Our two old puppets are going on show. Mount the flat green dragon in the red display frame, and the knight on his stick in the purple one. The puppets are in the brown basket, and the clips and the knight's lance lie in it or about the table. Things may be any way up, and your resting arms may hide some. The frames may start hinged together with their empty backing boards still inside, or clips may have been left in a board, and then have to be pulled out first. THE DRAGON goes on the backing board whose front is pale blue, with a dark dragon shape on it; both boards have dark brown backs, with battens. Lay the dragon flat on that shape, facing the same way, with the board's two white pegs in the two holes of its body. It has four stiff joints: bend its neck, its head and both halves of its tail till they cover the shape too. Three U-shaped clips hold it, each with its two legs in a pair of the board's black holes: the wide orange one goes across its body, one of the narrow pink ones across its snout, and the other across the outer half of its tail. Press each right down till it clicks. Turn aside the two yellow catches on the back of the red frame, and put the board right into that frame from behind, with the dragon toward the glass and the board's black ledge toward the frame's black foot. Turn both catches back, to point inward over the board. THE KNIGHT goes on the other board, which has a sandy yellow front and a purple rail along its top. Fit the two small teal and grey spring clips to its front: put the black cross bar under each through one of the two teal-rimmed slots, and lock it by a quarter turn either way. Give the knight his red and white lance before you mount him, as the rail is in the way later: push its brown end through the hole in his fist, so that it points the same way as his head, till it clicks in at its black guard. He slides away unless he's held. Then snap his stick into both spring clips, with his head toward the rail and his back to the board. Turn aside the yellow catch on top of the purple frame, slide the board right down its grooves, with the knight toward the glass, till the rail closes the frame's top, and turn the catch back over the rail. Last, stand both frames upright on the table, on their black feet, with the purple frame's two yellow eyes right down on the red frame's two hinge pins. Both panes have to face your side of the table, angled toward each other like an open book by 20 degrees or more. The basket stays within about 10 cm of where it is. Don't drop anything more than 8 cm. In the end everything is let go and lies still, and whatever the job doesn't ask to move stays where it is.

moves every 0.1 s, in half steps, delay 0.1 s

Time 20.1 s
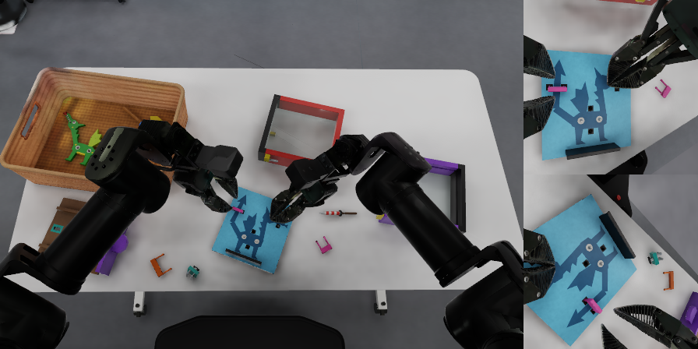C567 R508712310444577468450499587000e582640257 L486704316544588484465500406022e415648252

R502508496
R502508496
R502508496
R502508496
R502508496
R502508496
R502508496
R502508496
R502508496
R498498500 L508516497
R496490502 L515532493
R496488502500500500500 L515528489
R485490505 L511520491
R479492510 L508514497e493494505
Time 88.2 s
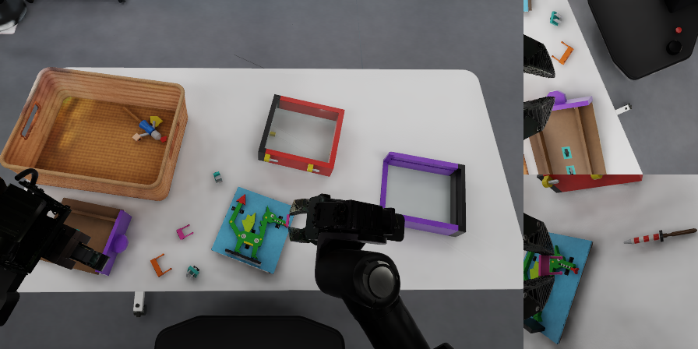C567 R516700306464591522487518403025e571660217 L423681280501600500408501539024e368595236

R493506505489514509490e514494525
R493508505489514509490
R489510505489516511490
R492506503491512509490e510496519
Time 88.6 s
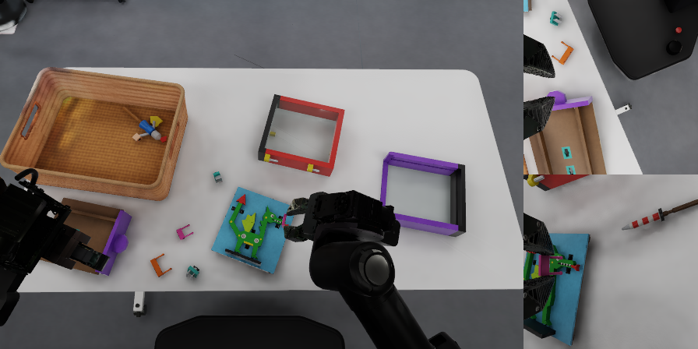C567 R515703306460590519475509404025e571660221 L423681280501600500408501539024e368595236

R495504506491512509490e518492524
R497506508491514509490
R493506505493510507490
R498502502496504504490e509496513
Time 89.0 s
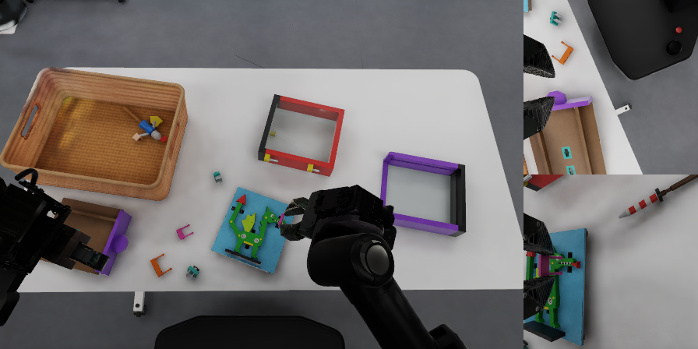C567 R513704307456588516467501406025e571659223 L423681280501600500408501539024e368595236

R500498502e515494512
R504496504
hold
hold
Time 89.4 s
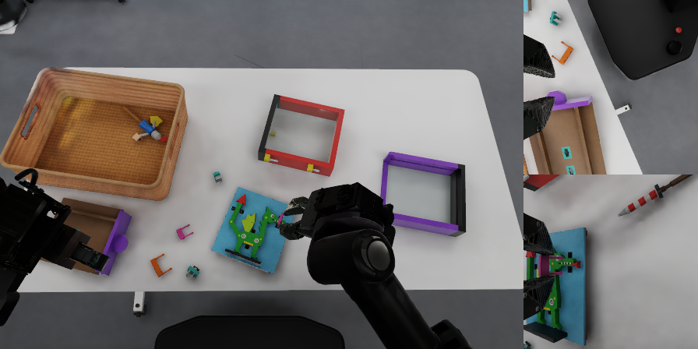C567 R513704307455588516466499406025e572659225 L423681280501600500408501539024e368595236

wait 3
R502504502
R503510506
R503512506
R502512504e527490515
R498514502e533488515
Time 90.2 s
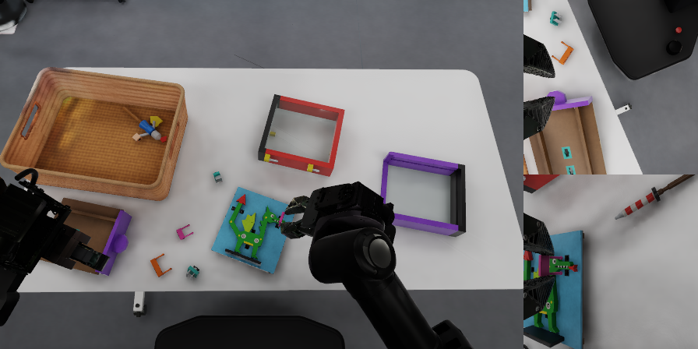C567 R513706308454588516465499406025e572659225 L423681280501600500408501539024e368595236

R504508500
hold
hold
hold
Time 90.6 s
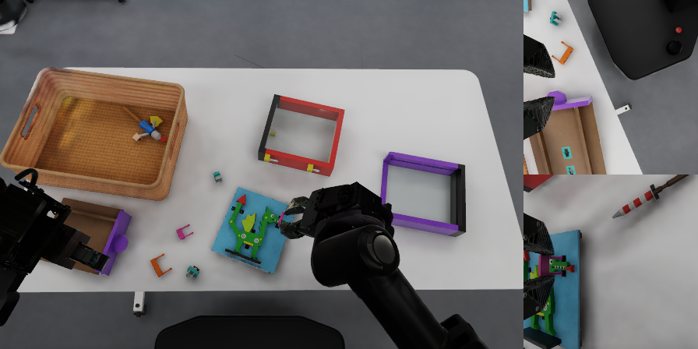C567 R514707308455588516465499406025e576657227 L423681280501600500408501539024e368595236

R498504500
R498508500
R498512500
R496512498e516494506
R496508498e515494508
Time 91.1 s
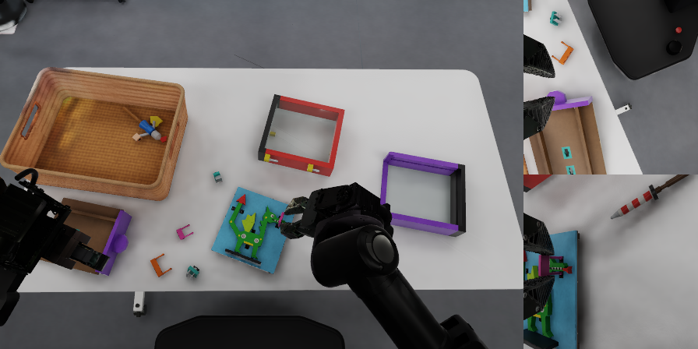C567 R513709308455588516465499406025e576657227 L423681280501600500408501539024e368595236

hold
hold
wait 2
R500506500
R500512500
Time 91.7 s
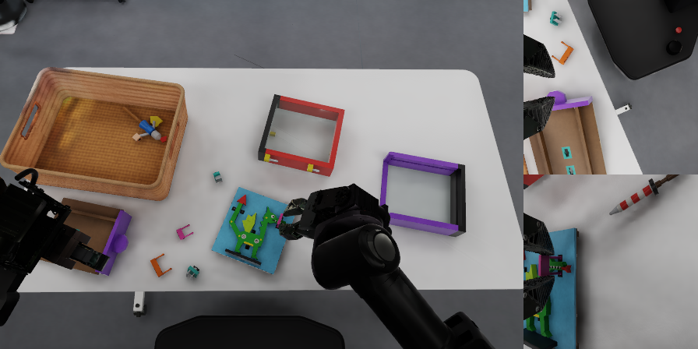C567 R513709308455588516465499406025e578657228 L423681280501600500408501539024e368595236

R500516498
R500516498
R498510498e506498501
R498506498e508496503
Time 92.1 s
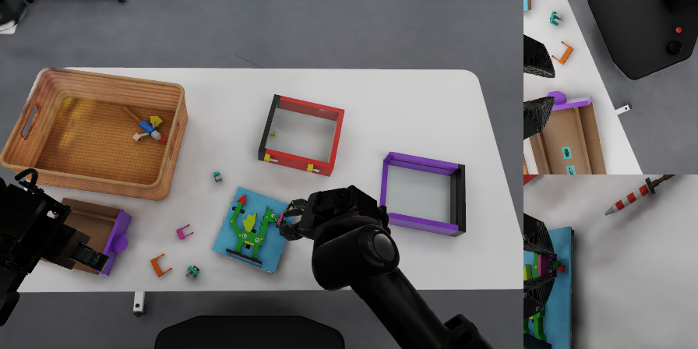C567 R513712309455588516466499406025e578657227 L423681280501600500408501539024e368595236

hold
hold
hold
R500500498500500500514 L502508500504504496540
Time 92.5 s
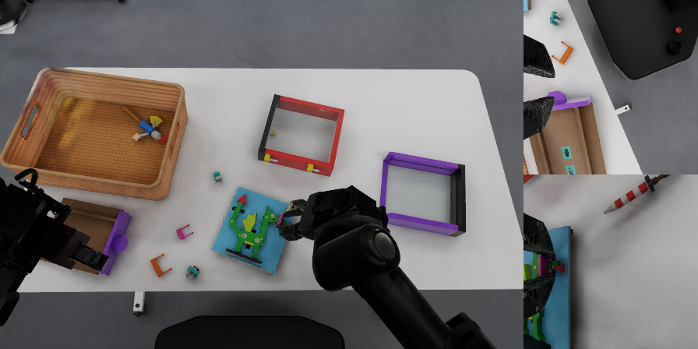C567 R513712309455588516465499406025e578656227 L423681280501600500408501539024e368595235

R500500498500500500507 L506518499511510491540
R504486496500500500505 L511526493518514486531
R506470497 L515530491520518482513
R508462499 L515532487520520482500
